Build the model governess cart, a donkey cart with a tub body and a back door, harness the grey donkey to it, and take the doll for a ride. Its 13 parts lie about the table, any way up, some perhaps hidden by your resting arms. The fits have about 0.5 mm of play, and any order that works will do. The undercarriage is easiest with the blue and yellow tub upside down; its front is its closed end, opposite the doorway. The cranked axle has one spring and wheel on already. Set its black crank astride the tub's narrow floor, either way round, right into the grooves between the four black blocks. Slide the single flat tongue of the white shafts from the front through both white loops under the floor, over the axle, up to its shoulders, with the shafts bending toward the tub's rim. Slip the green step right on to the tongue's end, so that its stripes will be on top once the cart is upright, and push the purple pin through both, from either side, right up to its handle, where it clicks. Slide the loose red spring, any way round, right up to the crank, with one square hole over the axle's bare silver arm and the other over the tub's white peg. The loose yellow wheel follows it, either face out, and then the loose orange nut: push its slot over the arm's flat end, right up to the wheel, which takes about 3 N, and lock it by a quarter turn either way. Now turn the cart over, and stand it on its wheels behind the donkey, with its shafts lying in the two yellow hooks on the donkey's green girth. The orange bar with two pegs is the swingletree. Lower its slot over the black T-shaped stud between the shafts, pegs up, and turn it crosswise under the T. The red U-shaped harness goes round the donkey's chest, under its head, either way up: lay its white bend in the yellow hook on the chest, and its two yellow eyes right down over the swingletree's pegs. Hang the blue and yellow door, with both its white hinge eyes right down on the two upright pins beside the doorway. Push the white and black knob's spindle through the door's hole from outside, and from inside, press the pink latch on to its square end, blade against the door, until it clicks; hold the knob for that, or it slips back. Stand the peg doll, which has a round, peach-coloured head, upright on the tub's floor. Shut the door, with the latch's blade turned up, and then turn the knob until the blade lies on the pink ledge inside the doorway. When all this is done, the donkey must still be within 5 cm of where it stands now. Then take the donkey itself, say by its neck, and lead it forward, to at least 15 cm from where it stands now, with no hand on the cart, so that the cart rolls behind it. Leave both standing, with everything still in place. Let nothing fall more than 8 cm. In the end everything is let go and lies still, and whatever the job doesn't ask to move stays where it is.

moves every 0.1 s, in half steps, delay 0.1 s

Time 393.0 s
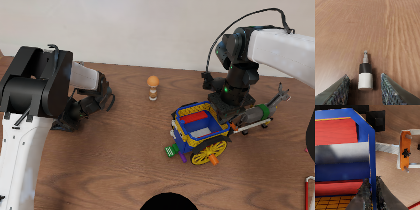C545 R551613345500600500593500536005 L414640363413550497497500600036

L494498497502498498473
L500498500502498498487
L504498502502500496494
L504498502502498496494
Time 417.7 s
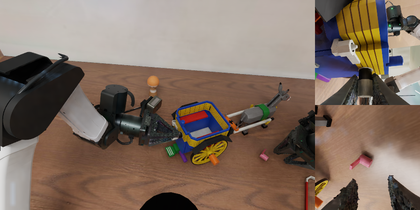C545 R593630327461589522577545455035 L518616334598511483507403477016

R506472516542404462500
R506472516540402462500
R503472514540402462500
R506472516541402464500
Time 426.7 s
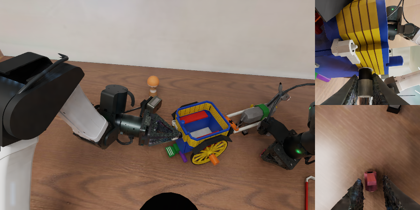C545 R588638333479593531578497563023 L518616334598511483507403477016

R493520495495496507500
R491520493495496507500
R491520493495496507500
R491520493495496507500
R491520493493496507495
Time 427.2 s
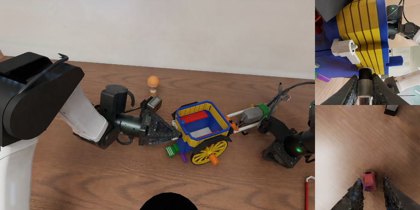C545 R588638334479593531578497563023 L518616334598511483507403477016

R493516493494498505495
R496506498
hold
hold
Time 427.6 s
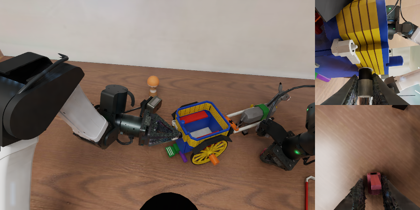C545 R587640333476593528577500564019 L518616334598511483507403477016

hold
hold
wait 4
R500500500500500500494
R500500500500500500494
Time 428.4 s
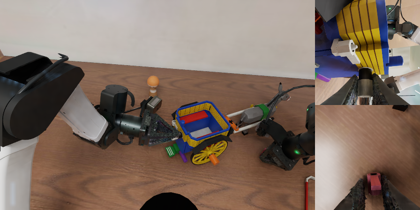C545 R587640333476593529577500564017 L518616334598511483507403477016

hold
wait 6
R500484500 L500500500498498498500
R500468500 L500502498496498496500
R494434505 L502506498492496497500
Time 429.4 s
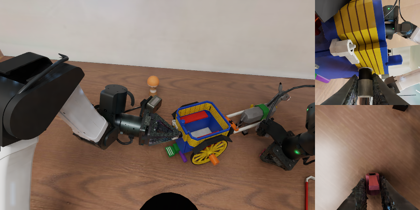C545 R587640332476593528577501564015 L518615334598510484506403475016

R489402511506500497500 L502508498486496499500
R480366520512500495500 L502506498486496499500
R470350523512500495500 L504504500486494499500
R462350520510498495500 L504506500486494497500
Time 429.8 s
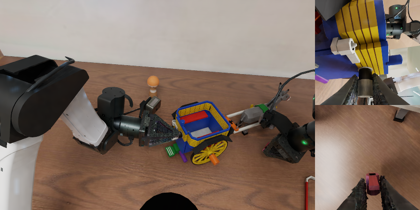C545 R584627332474593525576504565015 L518615334599507485504403478016

R460356518510496495500 L504506500486494497500
R449380517510482495500 L504506500484494500500
R439400516509466493500 L504506500484494500500
R435430513509450491500 L504504500490496499500
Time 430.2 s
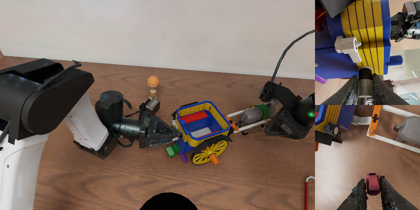C545 R576606334472593524571503570015 L518615333599505487502402482016

R435448513511440491500 L502506500490496501500
R433468511511428491500 L502504500494498501500
R429484509509420491500
R423494510512412495500
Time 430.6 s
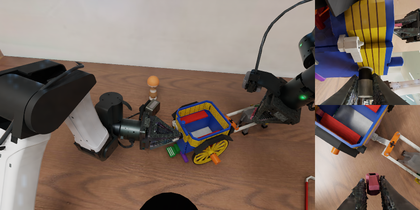C545 R566598336470593520551498586015 L518616333599504487502401486016

R421496510514408497500
R423500510514412499500
R424502508514416501500
R416516508512420501500
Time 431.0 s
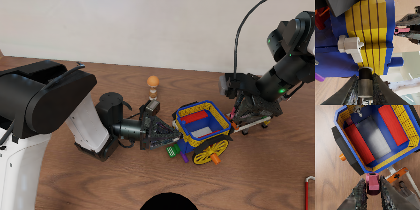C545 R551598338465593507502493600015 L518616333599504488502401486016

R408528509512422503500
R404558508508444501500
R406582509506466501500
R441564498500486500500
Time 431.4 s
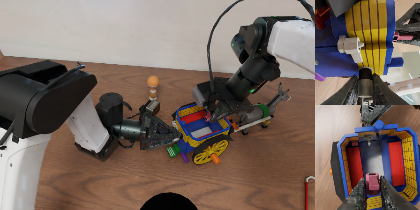C545 R536604341463593501466486593015 L518616333599504488502401486016

R474544481490496499500
R496518484490502499500
R501510490494504501500
R501510490494504501500
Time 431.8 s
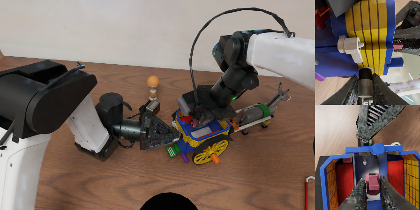C545 R530610341463593499460485591015 L518616333599504488502401486016

R501510490494504501500
R501508492
R501506494
R502504498
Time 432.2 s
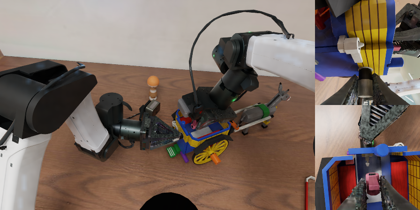C545 R530611340462593497462487591015 L518616333599504488502401486016

R500502500
R500498500
hold
R500506500
R498512498
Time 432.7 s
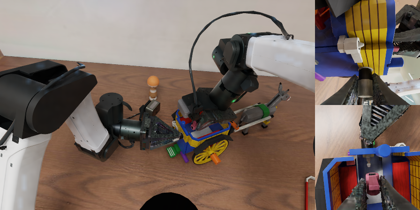C545 R530611339462593497462488592015 L518616333599504488502401486016

R498516496
R495516494
R496510496
R494510497500498500500
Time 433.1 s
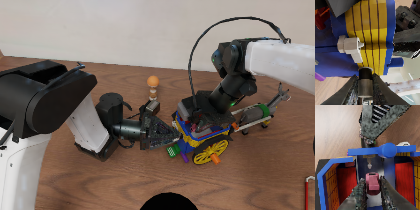C545 R530614339462593497462487592015 L518616333599504488502401486016

R494512497
R493512495
R495508494
R496502498
